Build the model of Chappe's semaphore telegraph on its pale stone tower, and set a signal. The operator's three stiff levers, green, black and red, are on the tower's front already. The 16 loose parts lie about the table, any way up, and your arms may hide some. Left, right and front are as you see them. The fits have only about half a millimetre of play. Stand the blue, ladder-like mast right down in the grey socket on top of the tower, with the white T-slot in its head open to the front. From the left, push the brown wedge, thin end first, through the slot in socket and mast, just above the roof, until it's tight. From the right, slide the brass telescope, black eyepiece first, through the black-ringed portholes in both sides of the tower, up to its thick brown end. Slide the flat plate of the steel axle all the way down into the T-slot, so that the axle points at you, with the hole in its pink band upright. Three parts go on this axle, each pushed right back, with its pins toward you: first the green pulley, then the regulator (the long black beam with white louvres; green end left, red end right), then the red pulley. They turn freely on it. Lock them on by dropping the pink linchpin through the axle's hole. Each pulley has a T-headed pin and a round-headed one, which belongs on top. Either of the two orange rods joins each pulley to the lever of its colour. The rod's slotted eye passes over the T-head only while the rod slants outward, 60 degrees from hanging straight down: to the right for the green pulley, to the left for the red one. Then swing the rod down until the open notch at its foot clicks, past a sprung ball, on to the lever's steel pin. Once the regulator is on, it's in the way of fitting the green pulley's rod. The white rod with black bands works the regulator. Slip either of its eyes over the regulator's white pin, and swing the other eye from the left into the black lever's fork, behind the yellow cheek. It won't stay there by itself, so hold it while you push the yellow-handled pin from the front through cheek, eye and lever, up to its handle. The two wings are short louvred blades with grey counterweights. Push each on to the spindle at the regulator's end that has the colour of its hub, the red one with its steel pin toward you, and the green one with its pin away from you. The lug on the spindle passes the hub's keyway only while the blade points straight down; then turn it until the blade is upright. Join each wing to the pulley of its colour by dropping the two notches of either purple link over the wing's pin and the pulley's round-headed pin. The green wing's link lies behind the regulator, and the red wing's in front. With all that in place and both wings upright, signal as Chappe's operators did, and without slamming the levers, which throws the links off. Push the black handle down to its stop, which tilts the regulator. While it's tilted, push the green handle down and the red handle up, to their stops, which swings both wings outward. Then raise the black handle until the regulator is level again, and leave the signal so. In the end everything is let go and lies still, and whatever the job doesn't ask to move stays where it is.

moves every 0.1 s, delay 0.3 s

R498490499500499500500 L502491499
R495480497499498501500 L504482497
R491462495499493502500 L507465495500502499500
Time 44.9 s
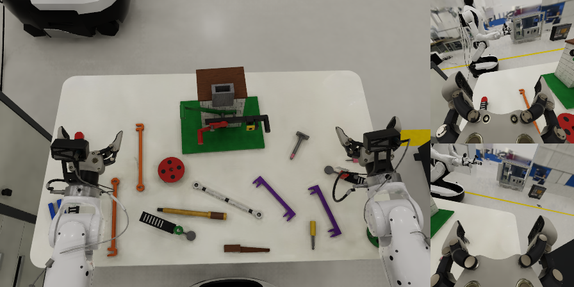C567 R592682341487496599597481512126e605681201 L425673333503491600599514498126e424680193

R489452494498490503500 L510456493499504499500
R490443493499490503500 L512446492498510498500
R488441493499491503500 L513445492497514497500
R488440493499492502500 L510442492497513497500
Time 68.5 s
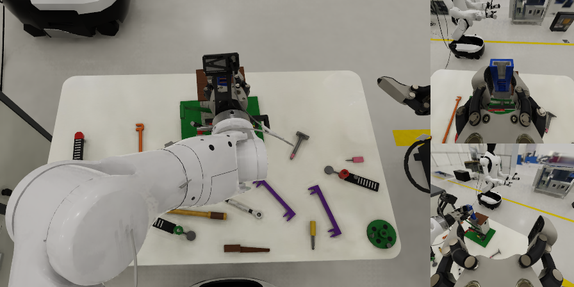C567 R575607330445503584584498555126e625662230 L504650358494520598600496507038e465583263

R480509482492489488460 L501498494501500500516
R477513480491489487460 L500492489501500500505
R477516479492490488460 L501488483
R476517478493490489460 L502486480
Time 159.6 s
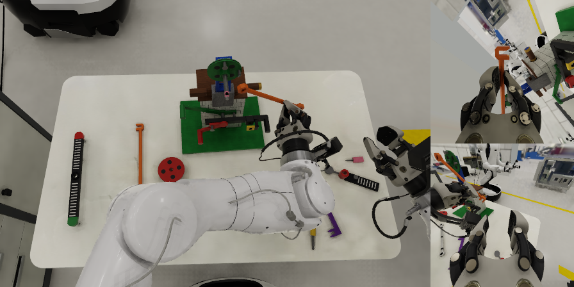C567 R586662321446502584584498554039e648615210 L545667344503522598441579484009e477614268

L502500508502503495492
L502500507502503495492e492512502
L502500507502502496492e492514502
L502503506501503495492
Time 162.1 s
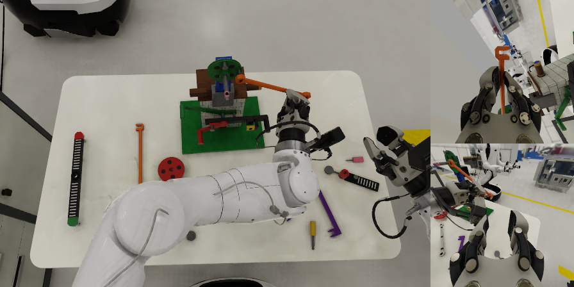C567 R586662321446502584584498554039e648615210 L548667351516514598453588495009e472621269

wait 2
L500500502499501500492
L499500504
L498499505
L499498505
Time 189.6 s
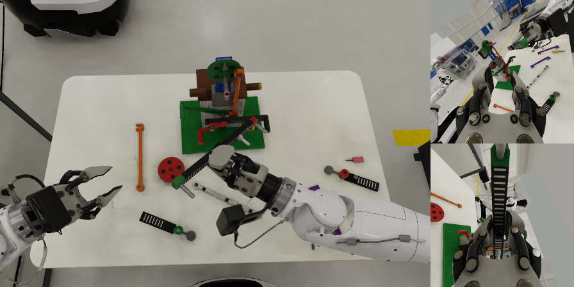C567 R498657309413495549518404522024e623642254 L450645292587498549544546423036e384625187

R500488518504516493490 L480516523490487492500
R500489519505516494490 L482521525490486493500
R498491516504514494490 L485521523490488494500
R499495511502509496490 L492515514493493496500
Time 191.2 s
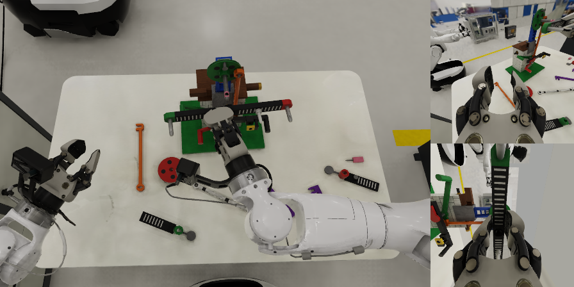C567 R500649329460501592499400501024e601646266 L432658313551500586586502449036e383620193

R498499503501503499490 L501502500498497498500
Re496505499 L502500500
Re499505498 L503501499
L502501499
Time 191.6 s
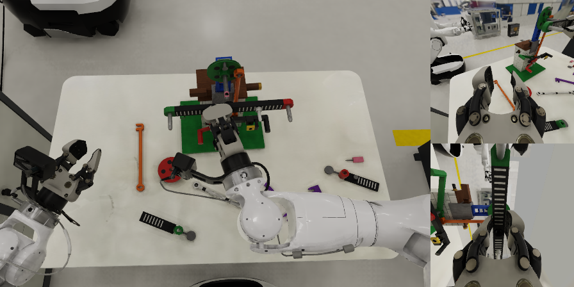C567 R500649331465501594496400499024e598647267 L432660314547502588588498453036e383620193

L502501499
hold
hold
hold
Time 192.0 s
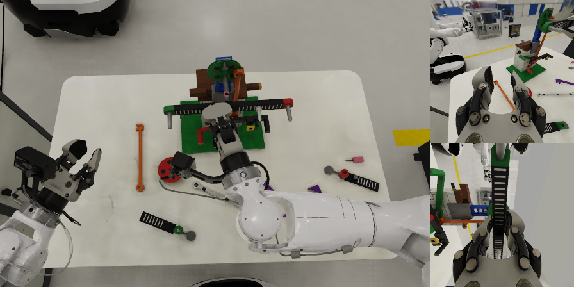C567 R500649331466500594496400499024e597647267 L432659314547502589589498454036e383620194

hold
R500501502500499499490
R500501505500497499490
R502500507
R502499507
R500499506
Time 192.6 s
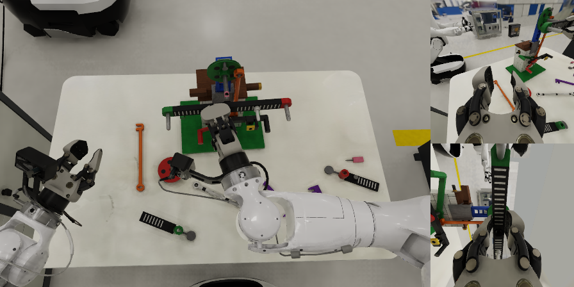C567 R499649331464501593496400499024e597648267 L432660314547502588588497453036e383620194

R500499506
R500498506
R501499507
R500499504
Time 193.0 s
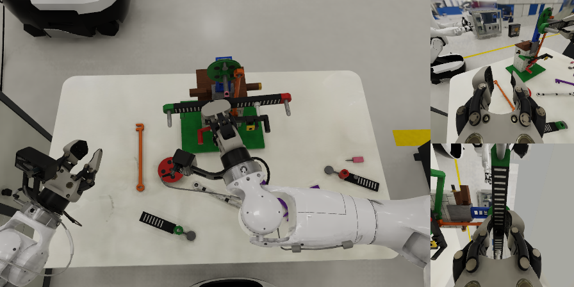C567 R500649334463501593495400499024e598647267 L432660314547502588588497453036e383620194

R500500502
hold
hold
hold
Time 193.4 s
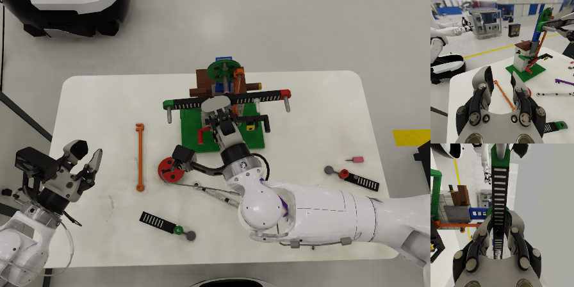C567 R500649336463501593495400499024e598646267 L432660314547502588588497453036e383620194

R500500506
R500500512
R500500516
R500500517
R500500510
R500500509
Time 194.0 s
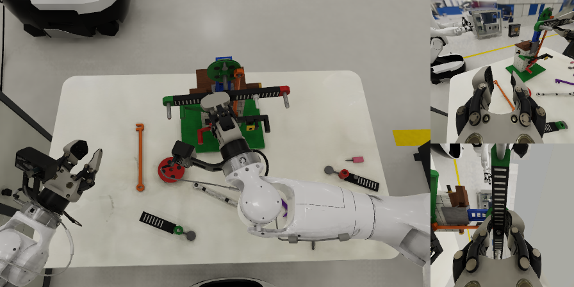C567 R499649339463500593495400499024e597646268 L432660314547502588588497453036e383620194

R500500510
R500501510
R500501506
R500500506
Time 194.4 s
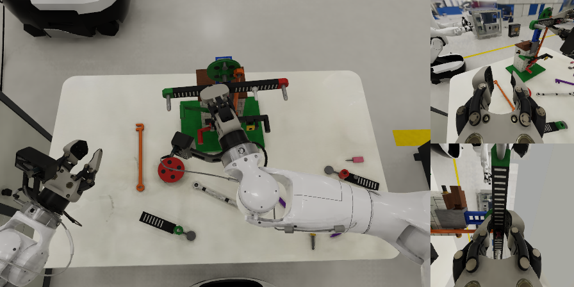C567 R499649343463500593495400499024e596645268 L432660314547502588588497453036e383620194

R500500507
R500500507
R501500506
R502500505
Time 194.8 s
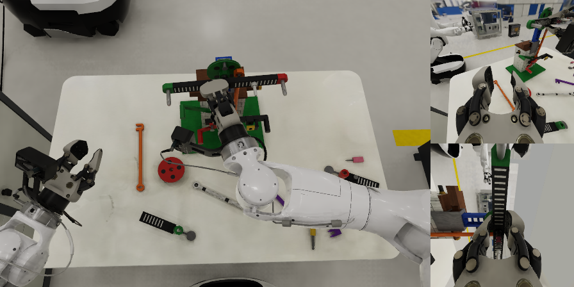C567 R499649346463500593495400499024e595645269 L432660314547502588588497453036e383620194

R501500503
R501500502
hold
hold
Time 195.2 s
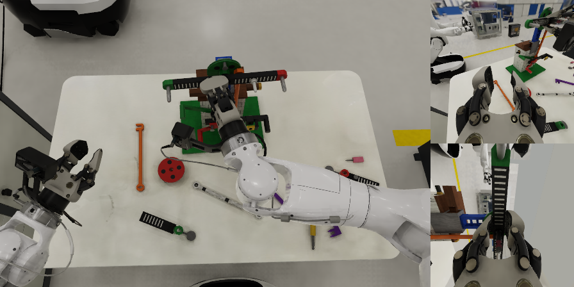C567 R499649348463500593495400499024e595645269 L432660314547502588588497453036e383620193

hold
R500500500 L500498494498501503500
L500497488497502507500
R500500500500500500518 L501493488497503511500
R500500500500500500518 L503494489495504514500
R502500494500500500515 L506497490495504516464
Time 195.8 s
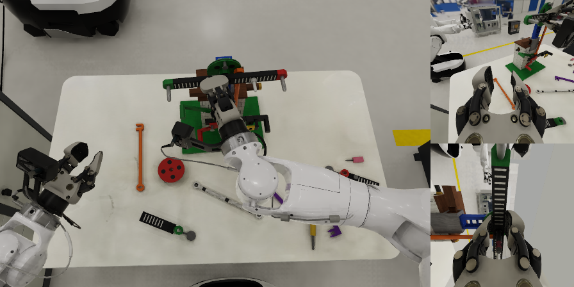C567 R499649348463501593495400499024e595644269 L432660312547506588588499453036e383622191

R504500488 L509501490495504517464
R506501479 L514506491494505517476
R507503473 L517508493493505517500
R507502474497499504500 L522513497493505517500
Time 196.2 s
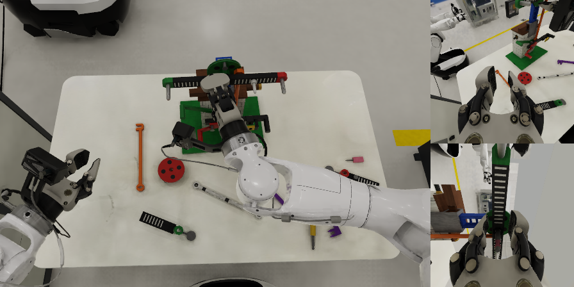C567 R499648347463500593496400499040e595645269 L434660308548524584584513448015e385624183

R508501478495498509500 L525516500494505517500
R513499481494498512500 L528521502494506516500
R517498482493499514500 L528523504494505515500
R513498486495499510500 L521519502495504511500
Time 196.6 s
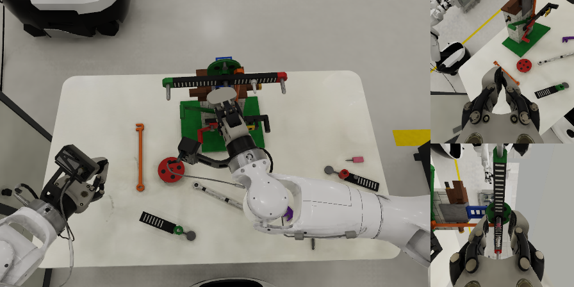C567 R503649339463501593500400501040e601646266 L442665306545545577576526441000e384622188

R515498486496499509500 L521519503495504510500
R519498485495498511500 L523523507495503511500
R521498484494498511500 L525525508495503512500
R523497485494499510500e524504478 L523526509495503511500e515494550
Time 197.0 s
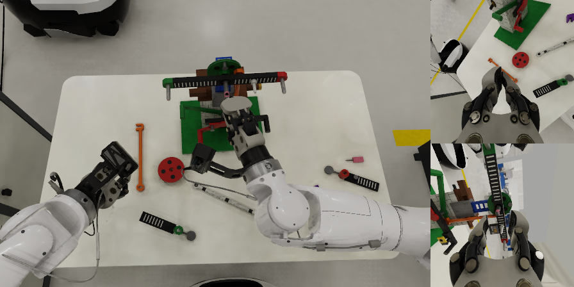C567 R509648333461503592516402509040e608648261 L452672308539559571566535434000e383615205

R524497485495499510500e525503476 L522526510495503511500e519500547
R526498485495499511500 L523525512495503511500
R517499490497499507500 L516516508497502507500
R519500491497499507500 L514516510498502506500
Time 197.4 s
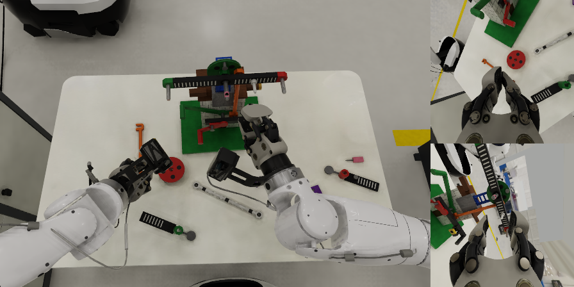C567 R518647327459504591530406518040e617648255 L462682312532570564557540428000e387610224

R525501489495498509500 L517522512497502509500
R531501488494499510500 L522525514496502510500
R519499491497499507500 L514516510497501507500
R519501493497499506500 L513516510497501507500
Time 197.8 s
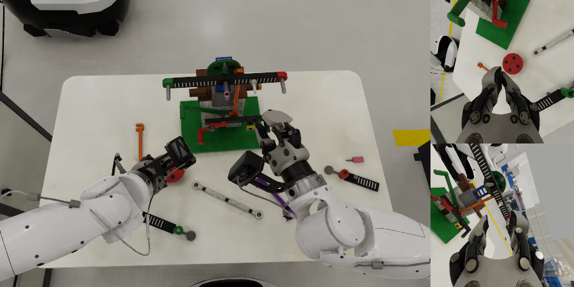C567 R527647324457505590542412524040e626646247 L470690316525577559550542424000e395609240

R526503492495499509500 L517522513496502509500
R533503491495500510500 L522526514496503511500
R520502493497499506500 L512517511498502507500
R521504495497499506500 L512517510498501505500e520514512
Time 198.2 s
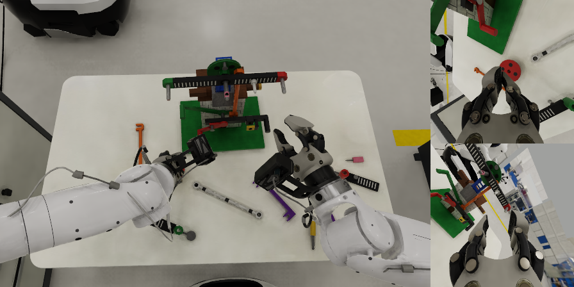C567 R537648321456505589551420530040e635641237 L477698320517582554543543421000e406610252

R529505494495499510500 L514523513498501505500e525519514
R534507494494499510500 L519526512498502505500
R533507495495499510500 L512522510499500503500
R535509497494499511500 L507519507
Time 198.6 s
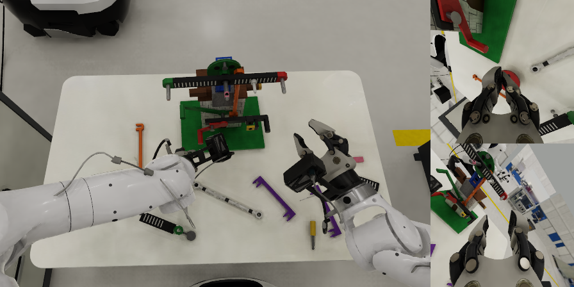C567 R547649319454505589560429536040e642633227 L484707325510586550536544418000e418614261

R534510499494500510500 L504517506
R533511500494500510500 L502515504
R533513501494499511500 L499514502
R530512501495500509500 L498512501
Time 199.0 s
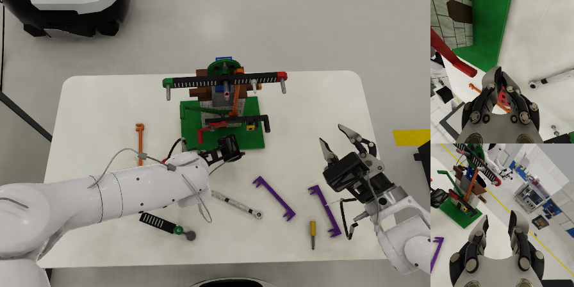C567 R561652318451505587570443543040e647621217 L489715328508587548534543416000e426620265

R529513502494500511500 L498509501
R530515503492498514500 L498508502
R524512503494500508500 L498505502
R520510503495500509500 L496504501
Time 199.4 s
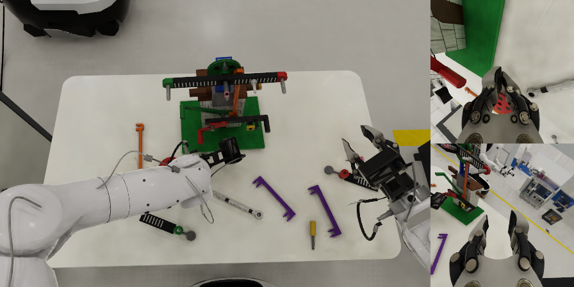C567 R572655318449504586578459548040e648615211 L490720328508587548534543416000e428623266

R519512503493498515500 L495503501
R520513504492500514500 L492503500
R512509503493499513500 L491501499
R505505501495499510500 L487500498
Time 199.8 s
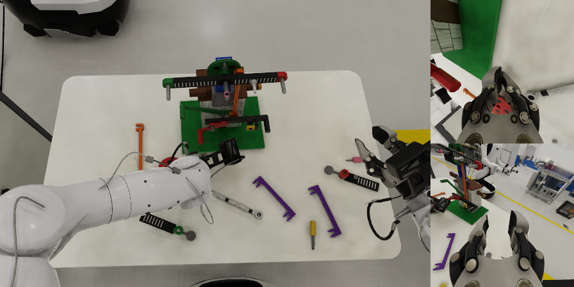C567 R581659320447504584582477553040e648613210 L489722328508587548534543416000e428624266

R504503500497500506500 L484499497
R499502499498499503500 L483499498
R500502499 L486499498e486502494
R499502499 L488499498e488502494
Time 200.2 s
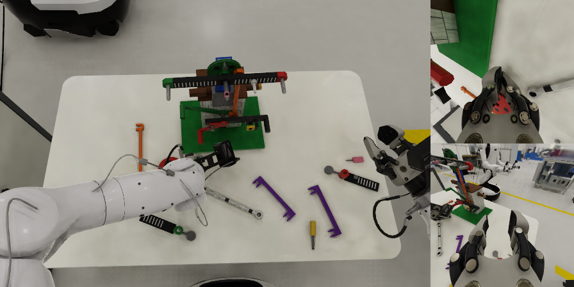C567 R586662321446502584584496554040e648614211 L485723327508587548534543416000e425624265

L491500497
L493500498
L492500499
L492499499
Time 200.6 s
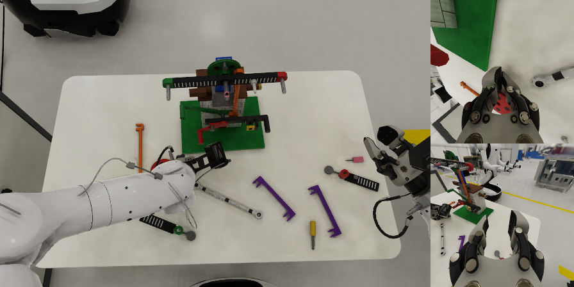C567 R586662321445503584584498555040e648614211 L480723326507587548534543417000e421624262

L492499499
L493499500
L495499501
L498499501
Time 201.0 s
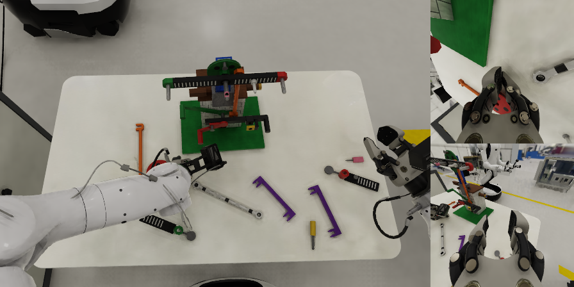C567 R586662321445503584584498555040e648614211 L477723324507587548535543417000e419624261

hold
hold
L499499501
L499499501
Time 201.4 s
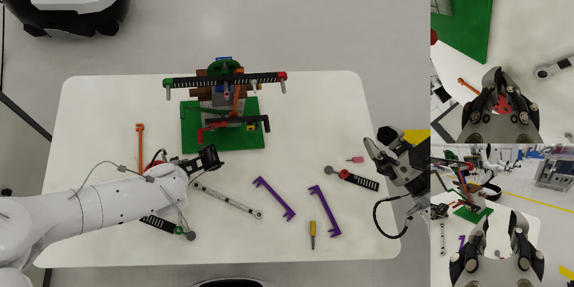C567 R586662321445503584584498555040e648614211 L476723324507587548534543417000e418623261

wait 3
L503493501
L506487501
L503479500496501501500
L499474499492501501500
L487469500488500502540
L478469496484501502540
L471474497485500502540
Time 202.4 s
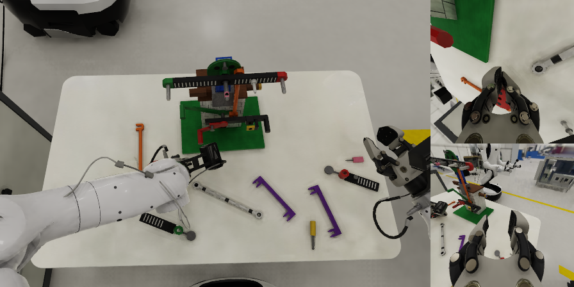C567 R586662321445503584584498555040e648614211 L477718323507590544532539414000e417619261

L473480499488499502540
L478487498490500502540
L486491500494500501540e496501497
L488498500494499501526e499505500
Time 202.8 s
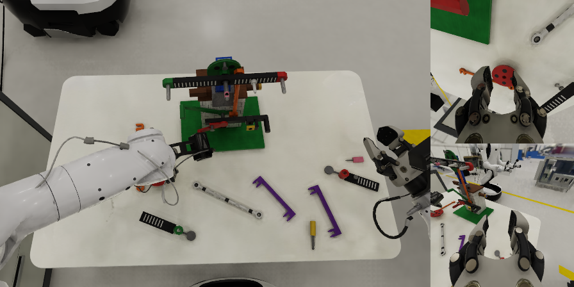C567 R586662321445503584584498555040e648614211 L468708320506597523530520407047e413612259

L490504497492500501513
L489506497492500502500
L491504498493500502500
L494504499496499501500
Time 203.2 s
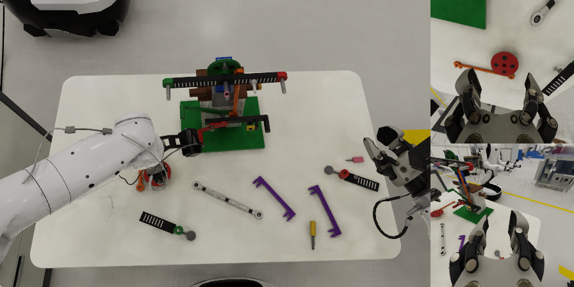C567 R586662321445503584584498555040e648614211 L462705319504599511529510405093e412611258

L497505500498499500500
L499508498497500500500
L499509499496500501500
L499509499496500501500
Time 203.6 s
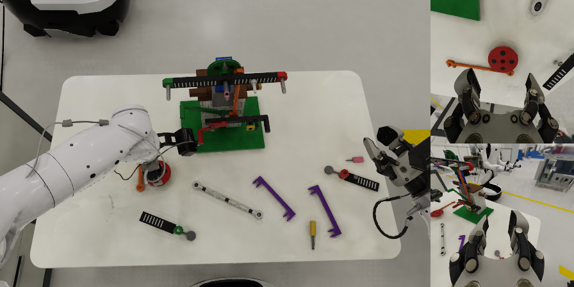C567 R586662321445503584584498555040e648614211 L459706319503600504528503404095e414612259

L498506499
L499503499
hold
hold
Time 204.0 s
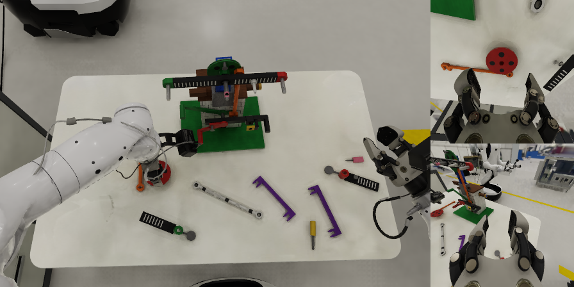C567 R586662321445503584583498555040e648614211 L459709319502600500528499404095e416614260

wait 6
L499509501
L499518502500501500500
L499523500
L499524499
L499519499
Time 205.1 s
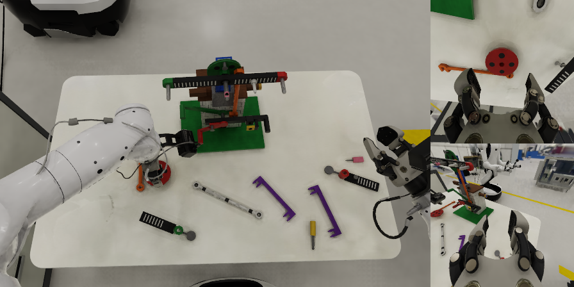C567 R586662321445503584583498555040e648614211 L459712319502600499528499404095e417615261

L499515500
L499507501500500500460
L499503500500500500460
L500500501500500500460
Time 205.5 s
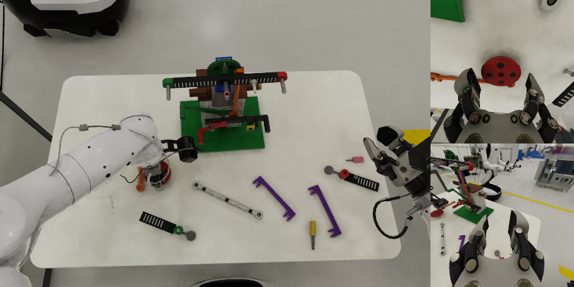C567 R586662321445503584583498555040e648614211 L459720319502600499527498404095e419619262

L500500500500500500460
L500500500500500500460
L500500500500500500460
L500493500
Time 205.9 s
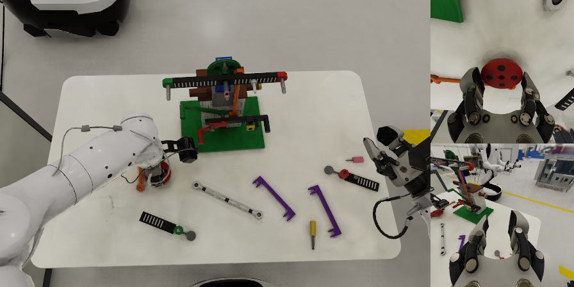C567 R586662321445503584583498555040e648614211 L459721319502600498527498404078e419620262

L500487500
L500478501
L501473502
L502476503
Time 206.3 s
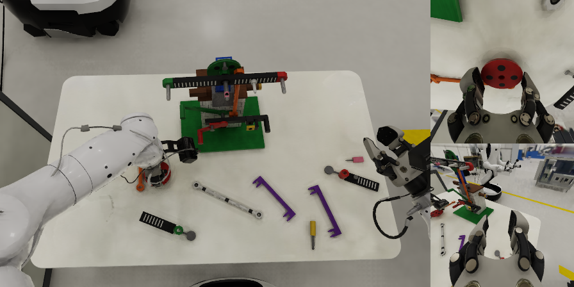C567 R586662321445503584583498555040e648614211 L459720318502600498527498404078e419619262

L501481503e494496497
L501490501e495500497
L502497501
hold
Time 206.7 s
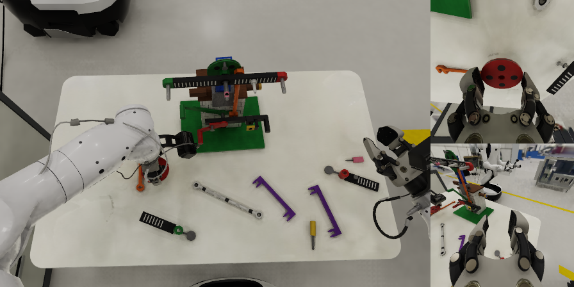C567 R586662321445503584583498555040e648614211 L458711319502600498527498404078e417615261

hold
hold
hold
R499500499503498500500 L500489499
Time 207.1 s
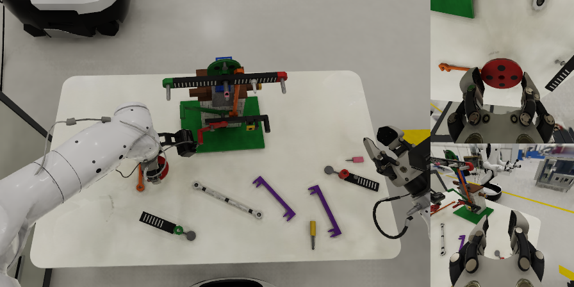C567 R586662321445503584583498555040e648614211 L459710319502600498527498404078e416615260

R498500499506496500500 L499479499
R498501499507494499500 L499468498
R495501498508493499500 L499463496
R495501497509494499500 L499461494
R498502498505497499500 L500475498
R491502496507494499500 L503477495499499495490
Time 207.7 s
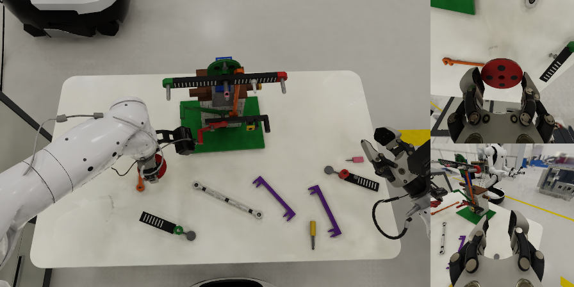C567 R584662320439496579579493561040e648616212 L458702317502600498527497404078e414612259

R481502492513490499500 L504472488497499491490
R488503495508494500500 L502477494499499493490
R485504494508494499500 L504484496498499490490
R475502489513491498500 L506486492495499484490
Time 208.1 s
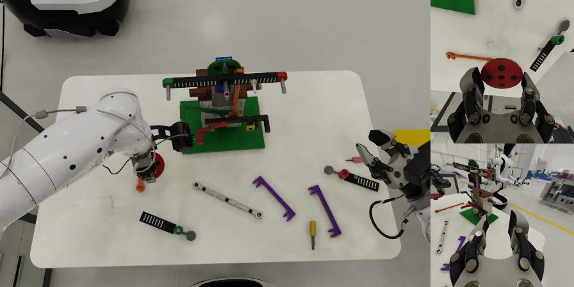C567 R579662318431487571572484567040e647621215 L459691314506600496527494404078e410607256

R468504486514489499500 L506484493494498482490
R469504486512490499500 L506486494495497484490
R478503491508493499500 L505491496497498489490
R478501491509493500500 L506492496496498489490
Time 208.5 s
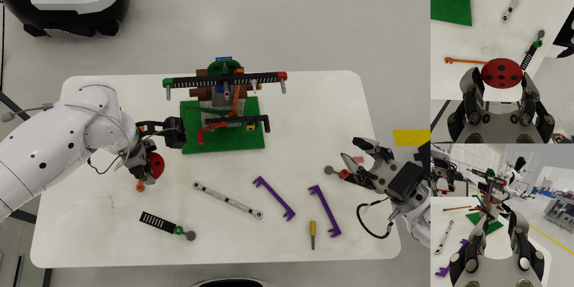C567 R570663314423477559563472572040e645628219 L461683311524597491526485405078e405606251

R473501489511492499500 L509490494495498486490
R474502490509493500500 L506491496496498488490
R475501490510493500500 L507492495496498488490
R471501488511492499500 L511490494496498486490e493513493
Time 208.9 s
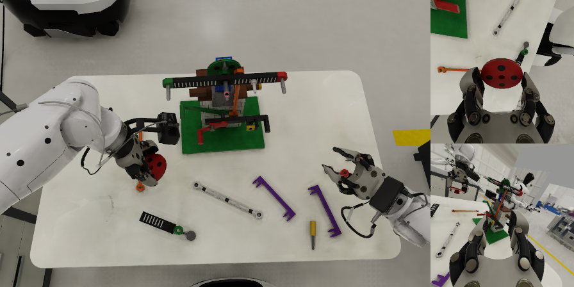C567 R559665309416470545554461575040e643635223 L463679308542590486524474406078e401607248

R474501490510493499500 L508492495496498488490e493514494
R474501490510493499500e489519509 L510492494496498487490
R471501489511491499500e486521511 L512491493495498485490
R476500491509493500500 L510493495496498488490
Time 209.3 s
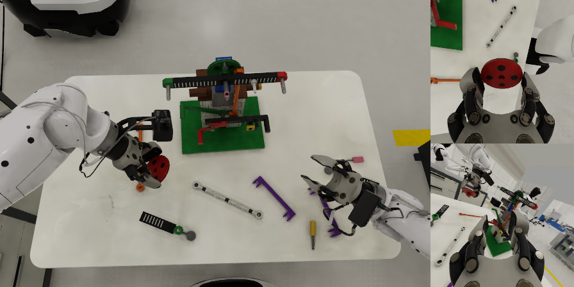C567 R547666303411465530545450574040e639642228 L467676306558580483520465408078e399611245

R476500492510493500500 L512493495496498488490
R471500489513490499500 L516490493495498484490
R479500493509493499500 L510493495496499489490e497517496
R482499495510493499500 L512494494496498488490
